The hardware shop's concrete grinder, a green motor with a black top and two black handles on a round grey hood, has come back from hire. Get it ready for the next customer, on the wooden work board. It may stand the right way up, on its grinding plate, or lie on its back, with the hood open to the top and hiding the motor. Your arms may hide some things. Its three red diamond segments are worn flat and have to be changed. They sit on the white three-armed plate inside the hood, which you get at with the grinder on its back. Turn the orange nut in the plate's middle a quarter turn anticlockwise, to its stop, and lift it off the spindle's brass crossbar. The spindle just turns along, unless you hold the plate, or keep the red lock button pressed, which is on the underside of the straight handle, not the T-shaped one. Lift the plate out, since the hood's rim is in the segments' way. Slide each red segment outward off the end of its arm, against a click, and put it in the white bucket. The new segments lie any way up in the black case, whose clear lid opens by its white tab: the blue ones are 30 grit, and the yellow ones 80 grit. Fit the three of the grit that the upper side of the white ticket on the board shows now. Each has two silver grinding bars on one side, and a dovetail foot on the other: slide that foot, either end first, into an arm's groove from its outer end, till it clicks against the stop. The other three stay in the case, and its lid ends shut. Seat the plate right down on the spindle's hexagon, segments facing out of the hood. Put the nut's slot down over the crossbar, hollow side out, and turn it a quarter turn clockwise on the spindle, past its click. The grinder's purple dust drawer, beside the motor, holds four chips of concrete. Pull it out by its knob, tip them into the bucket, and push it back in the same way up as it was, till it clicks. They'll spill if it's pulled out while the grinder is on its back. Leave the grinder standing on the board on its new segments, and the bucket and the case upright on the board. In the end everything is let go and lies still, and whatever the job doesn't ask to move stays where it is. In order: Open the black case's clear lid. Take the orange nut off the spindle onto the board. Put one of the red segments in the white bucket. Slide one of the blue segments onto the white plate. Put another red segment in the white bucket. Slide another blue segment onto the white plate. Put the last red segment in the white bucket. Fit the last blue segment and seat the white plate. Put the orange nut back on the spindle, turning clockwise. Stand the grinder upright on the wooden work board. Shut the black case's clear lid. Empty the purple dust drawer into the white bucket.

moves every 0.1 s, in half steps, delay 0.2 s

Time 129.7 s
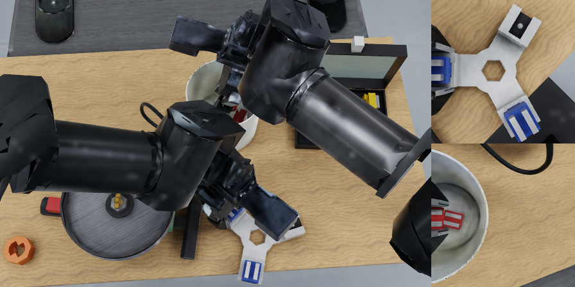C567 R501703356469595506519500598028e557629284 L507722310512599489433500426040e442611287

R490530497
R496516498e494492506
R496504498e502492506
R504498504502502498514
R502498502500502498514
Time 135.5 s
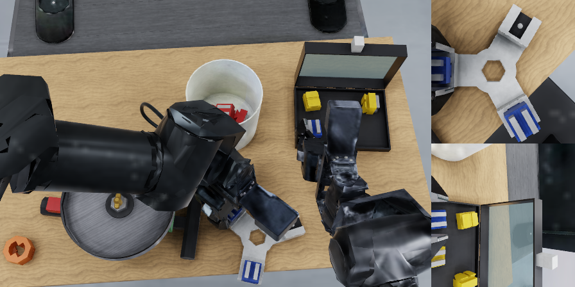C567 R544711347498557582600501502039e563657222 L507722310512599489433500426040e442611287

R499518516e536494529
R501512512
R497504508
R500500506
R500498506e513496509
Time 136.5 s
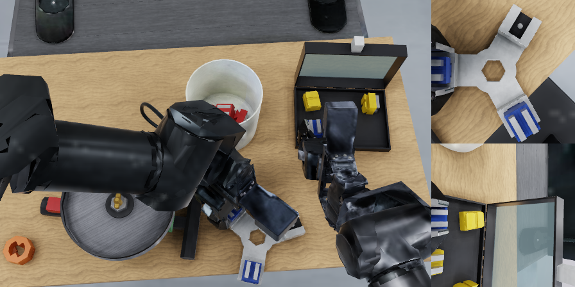C567 R545717350496557582600500505028e571656229 L507722310512599489433500426040e442611287

R498478496
R501456490
R501442484502492500490
R502442476502484500490e558484480
R502464474502472500490e571476485
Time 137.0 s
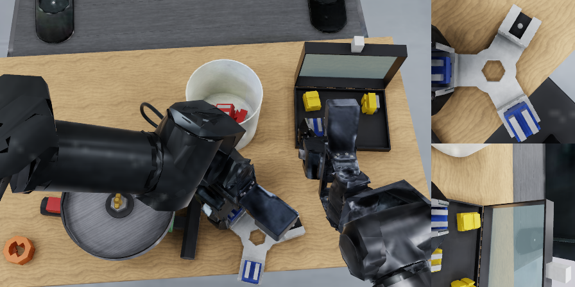C567 R545713349495558581600500507028e573655227 L507722310512599489433500426040e442611287

R502486474502464498490
R502500472500464498490
R500500474500462500490
R498498474500462500490
R504502474500464498490
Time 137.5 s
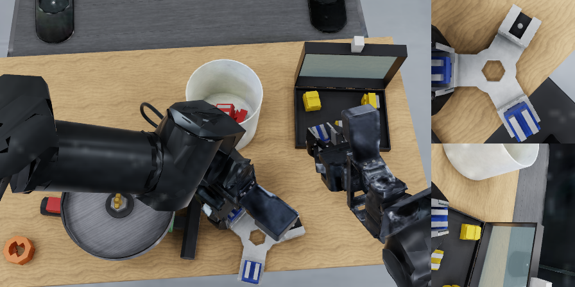C567 R545707342472557577594500534028e589650224 L507722310512599489433500426040e442611287

R504504472500464498490
R504504472500464498490
R504504472500464498490
R504504474500462498490
R506500478502462498490
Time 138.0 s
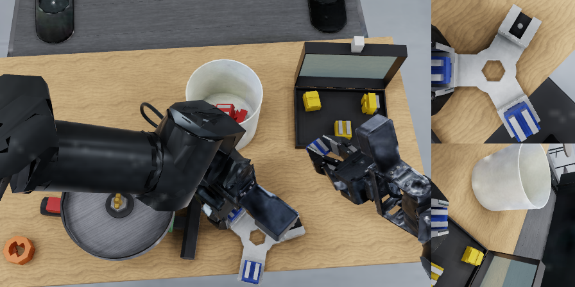C567 R544707334448557563577501563028e600642226 L507722310512599489433500426040e442611287

R506500478502464498490
R504502476500464498490
R504502478500464498490
R503500480502464498490
R504500478502464498490
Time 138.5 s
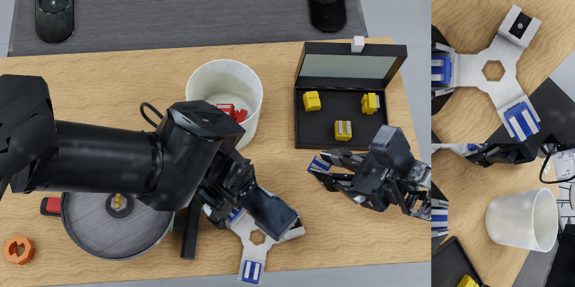C567 R544708327429557541551501586028e606637231 L507722310512599489433500426040e442611287

R504502478502464500490
R503502480500464500490
R503502480500464498490
R501498482502464498490
R501500480502464500490
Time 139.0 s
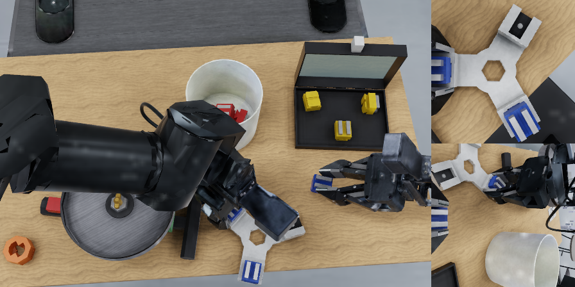C567 R545709319419557515519501598028e606636237 L507722310512599489433500426040e442611287

R501500480502464500490
R499502480502464500490
R499500480502464500490
R497506484500468500490
R495512486500472500490
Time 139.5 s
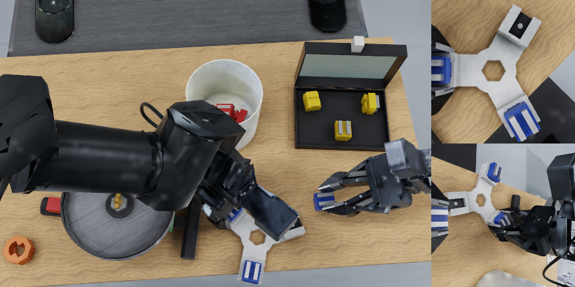C567 R545709311419557487485500599028e602637246 L507722310512599489433500426040e442611287

R488518493500484500490
R486518499
R488514499
R490512501
R490510501
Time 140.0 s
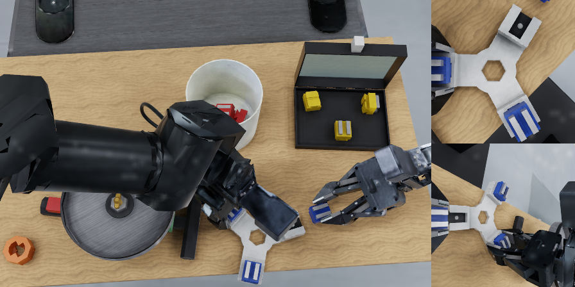C567 R544713308422557474469501595028e596639252 L507722310512599489433500426040e442611287

R488504501
R486500499
R484500499
R490500497
R494500500
